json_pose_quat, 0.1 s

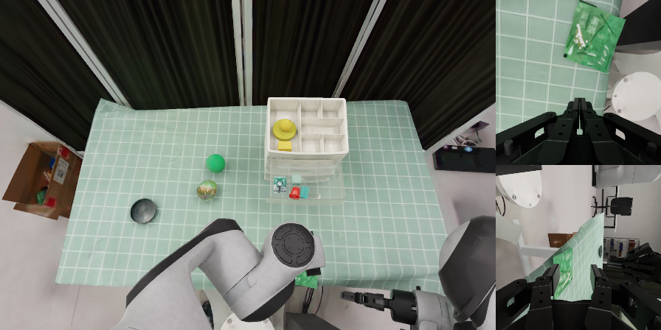R 197 -249 66, 13 94 -31, 5 30 95, 38. L 272 -53 107, -3 1 -100, -99 -14 3, 1. Camera 233 5 869, 38 3 -92, 4 -100 -1
{"right": {"position": [0.197, -0.249, 0.066], "rotation": [0.037, 0.056, 0.806, 0.588], "gripper": 0.038}, "left": {"position": [0.272, -0.053, 0.107], "rotation": [0.006, 0.755, -0.656, -0.016], "gripper": 0.001}}

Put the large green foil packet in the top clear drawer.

{"right": {"position": [0.199, -0.234, 0.047], "rotation": [0.042, 0.058, 0.808, 0.585]}, "left": {"position": [0.275, -0.011, 0.135], "rotation": [0.003, 0.746, -0.666, -0.002], "gripper": 0.000}}
